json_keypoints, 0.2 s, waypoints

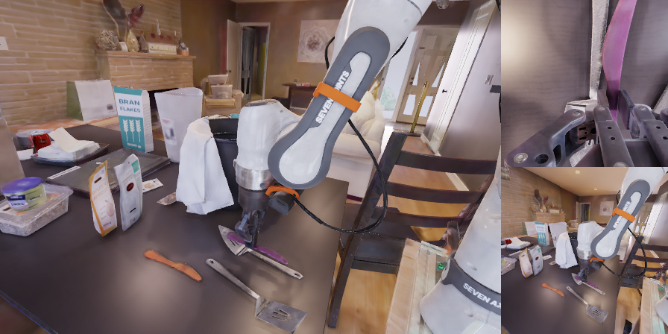R 432 108 59, -1 0 -100, -18 98 0, 17. Camera 159 507 480, 54 -74 -41, -79 -60 5
{"arm": {"points": [433.2, 108.2, 179.2, 435.5, 89.8, 59.2, 428.8, 126.5, 59.2]}}

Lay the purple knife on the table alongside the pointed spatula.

{"arm": {"points": [426.6, 35.1, 177.5, 427.2, 25.6, 57.4, 425.5, 45.6, 57.5]}}
